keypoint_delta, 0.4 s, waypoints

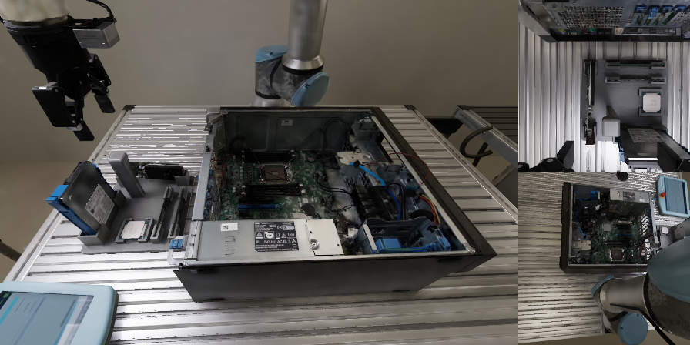R -295 252 361, 0 100 0, 5 0 -100, 87. Camera 477, 2 72 70, 100 -3 0

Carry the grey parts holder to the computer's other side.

done
